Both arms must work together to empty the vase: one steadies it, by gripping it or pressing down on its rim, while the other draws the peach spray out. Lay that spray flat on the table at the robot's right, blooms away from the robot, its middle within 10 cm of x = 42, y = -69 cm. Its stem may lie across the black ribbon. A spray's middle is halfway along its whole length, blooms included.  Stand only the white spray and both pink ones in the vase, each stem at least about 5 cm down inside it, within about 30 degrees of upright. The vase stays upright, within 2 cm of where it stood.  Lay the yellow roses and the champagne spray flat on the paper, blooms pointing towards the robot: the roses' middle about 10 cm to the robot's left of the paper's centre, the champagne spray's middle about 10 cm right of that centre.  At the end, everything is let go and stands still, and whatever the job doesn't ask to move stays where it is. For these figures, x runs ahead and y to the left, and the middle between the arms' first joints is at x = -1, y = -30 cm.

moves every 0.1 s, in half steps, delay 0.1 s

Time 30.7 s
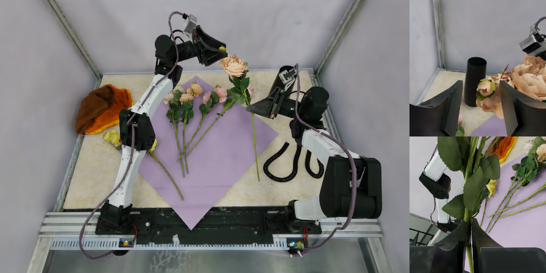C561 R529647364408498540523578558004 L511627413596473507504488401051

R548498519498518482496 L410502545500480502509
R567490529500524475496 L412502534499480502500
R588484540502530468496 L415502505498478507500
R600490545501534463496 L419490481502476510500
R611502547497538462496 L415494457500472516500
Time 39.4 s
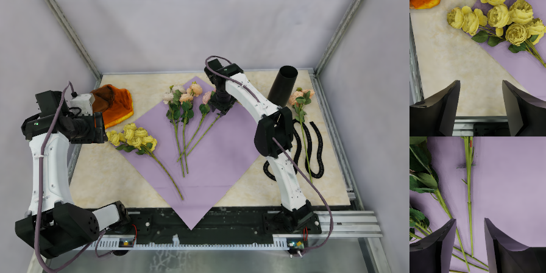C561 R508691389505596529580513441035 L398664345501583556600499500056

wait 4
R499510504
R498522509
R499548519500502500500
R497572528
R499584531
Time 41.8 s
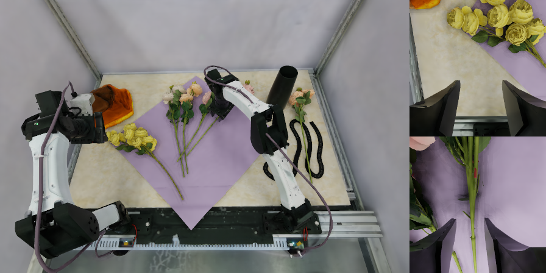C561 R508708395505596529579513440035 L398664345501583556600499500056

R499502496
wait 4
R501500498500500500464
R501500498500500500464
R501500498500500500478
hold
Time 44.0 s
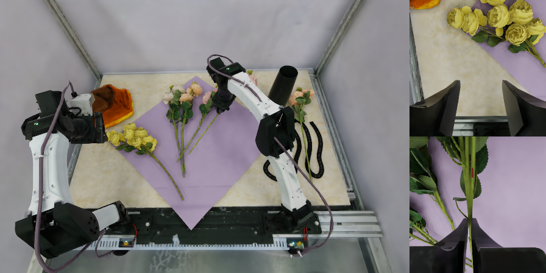C561 R512685389504594534584516447004 L398664345501583556600499500056

R590324546568478491497
R590328554571478488497
R584332557571478488497
R580332556573478486497
R579328552573478486497
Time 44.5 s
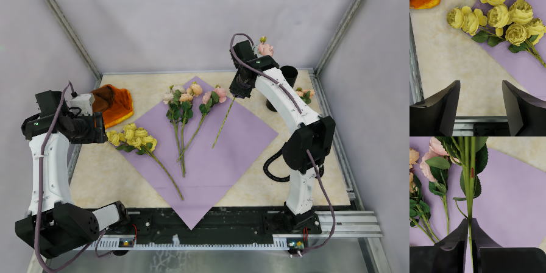C561 R528660393500579561591526467004 L398664345501583556600499500056

R578322549575478486497
R576316547577478487497
R573312544579476487497
R568312541579476487497
R563310538581474486497
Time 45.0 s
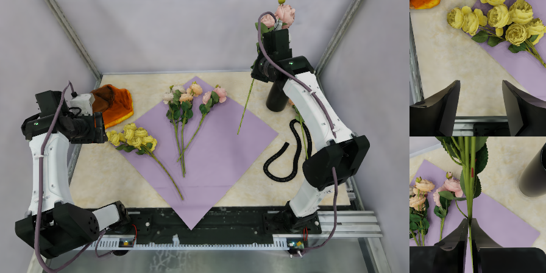C561 R544638399497554584596526487004 L398664345501583556600499500056

R560308535583474486497
R559306529584472483497
R558302525586472483497
R552302518586472483497
R546304511586470481497
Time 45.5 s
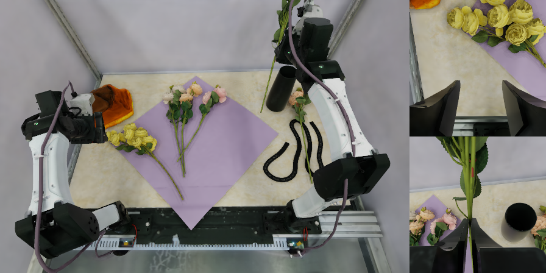C561 R559616405490522597598519506004 L398664345501583556600499500056

R535320501578472483497
R525334494574474482497
R512358489562478485497
R502378485552482487497
R496400483541486492497
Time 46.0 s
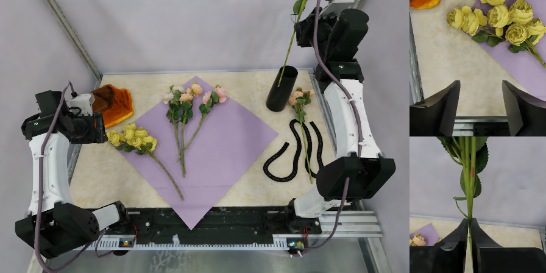C561 R567599408479494598597508521004 L398664345501583556600499500056

R494420483532490494497
R494434485526494496497
R497442486522496497497
R499446486520498497497
R499448486518498498497
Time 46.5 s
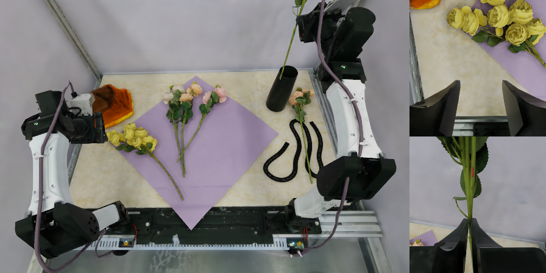C561 R566595407476488596597505525004 L398664345501583556600499500056

R501452487516498498497
R501458487514500499497
R501466489510500500497
R500472490508500498497
R500478490
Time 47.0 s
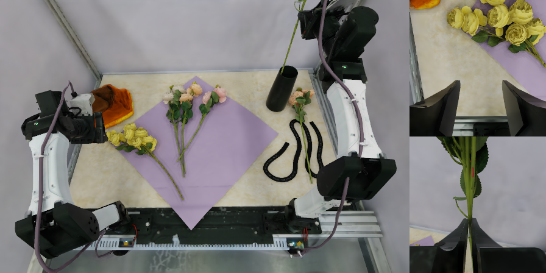C561 R566591407475483595597503526004 L398664345501583556600499500056

R500484492
R501488496
hold
R500504502
R501510504
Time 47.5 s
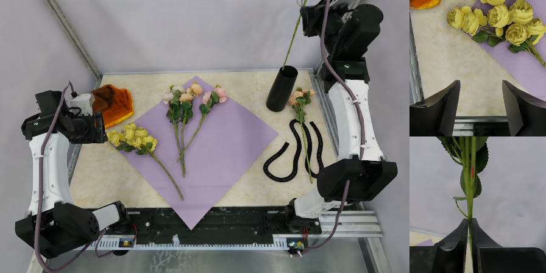C561 R566588405475480595596501526004 L398664345501583556600499500056

R501512504
R499512504
R501512504
R501512504
R501512504
R499512504
R512514516496502501497
R525516527495502503497
R544518545493504504497
R559522564491504506497
R559534570489502507497
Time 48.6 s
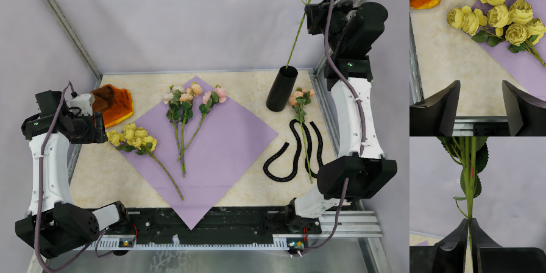C561 R572587409477479595597501523004 L398664345501583556600499500056

R554544567488502509497
R535556549488500509497
R519556534492500508497
R505566519494500508497
R501584514496500509497
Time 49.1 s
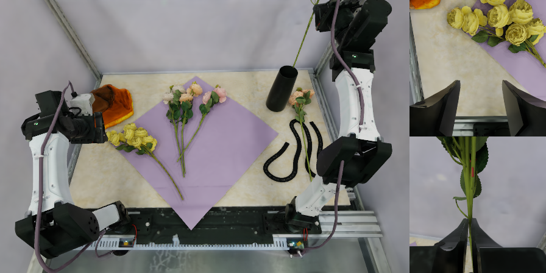C561 R581595417481484597598504520004 L398664345501583556600499500056

R502596510496502509497
R502582501500506510497
R502558493508508508497
R502546491512510507497
R502548493513510509497
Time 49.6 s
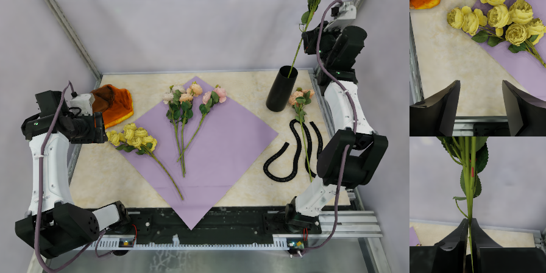C561 R581621419483494598598511518004 L398664345501583556600499500056

R506558499511510510497
R506570500507510511497
R507576502507512511497
R505578505505512511497
R506582509505512511497
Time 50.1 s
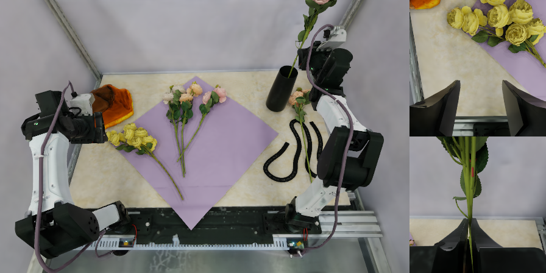C561 R583637418489495599598515512004 L398664345501583556600499500056

R505574511503508512497
R501566512502506510497
R497542511504504507497
R496520507506504507497
R495510505505502505497
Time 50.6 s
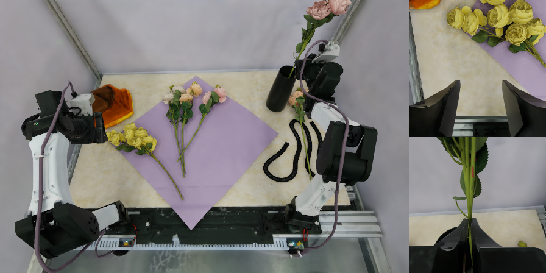C561 R585646419492495600598518508004 L398664345501583556600499500056

R493512504503502505497
R493518504501502504523
R493520504499502504523
R493520504499500504520
R495518505
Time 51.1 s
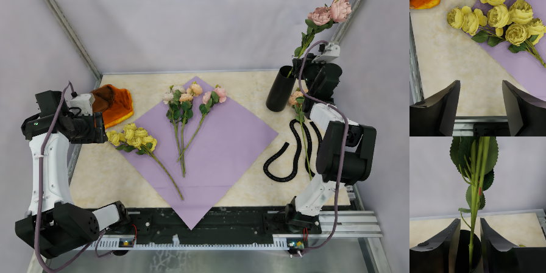C561 R584645419493492599598518508025 L398664345501583556600499500056

R499516502
R499510502
hold
hold
hold
